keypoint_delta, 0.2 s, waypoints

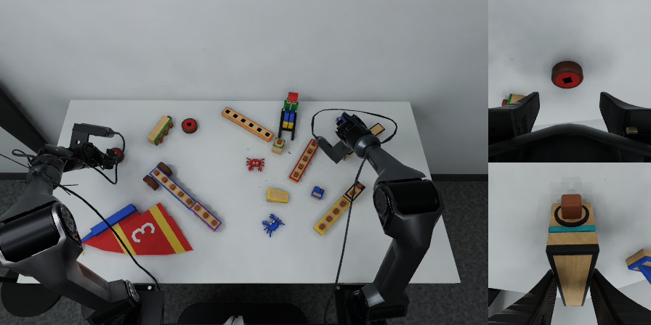R 362 832 460, 42 85 32, -58 -1 81, 31. L -406 803 401, 5 85 52, -99 -4 16, 73. Camera 884, 1 91 42, 100 -1 0

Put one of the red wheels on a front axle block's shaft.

R500500500491500512509500488 L499517508504506494505500497
